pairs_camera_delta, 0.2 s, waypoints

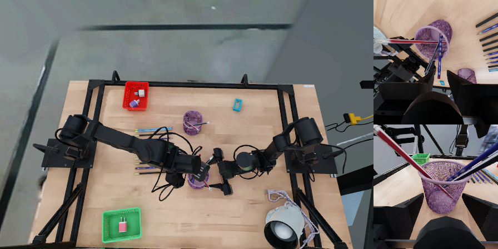R 76 208 988, -92 29 25, -18 -90 39, 76. L 25 136 911, 48 13 87, -78 -39 49, 25. Camera 1036, 2 -40 -92

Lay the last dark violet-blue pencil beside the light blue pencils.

R: position x=+0 y=+1 z=+0 rotation rx=-0.3 ry=+0.5 rz=-0.3 grip=-39 | L: position x=+4 y=-3 z=-1 rotation rx=+2.0 ry=+0.3 rz=+2.5 grip=+1
